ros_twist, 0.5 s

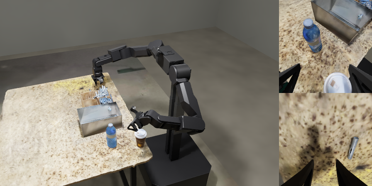R 583 -440 71, 2 -10 -99, 99 16 1, 41. L 496 331 211, 54 -54 -65, -70 -71 1, 90. Base. Camera 842 1508 1290, -26 -78 -56, -95 32 0

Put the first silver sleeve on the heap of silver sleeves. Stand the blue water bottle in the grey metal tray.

right_twist: {linear: {x: 0.000, y: 0.000, z: 0.000}, angular: {x: 0.00, y: 0.00, z: 0.00}}
right_gripper: {position: 0.040}
left_twist: {linear: {x: 0.000, y: 0.000, z: 0.000}, angular: {x: 0.00, y: 0.00, z: 0.00}}
left_gripper: {position: 0.090}
cmd_vel: {linear: {x: 0.049, y: 0.001}, angular: {z: 0.000}}
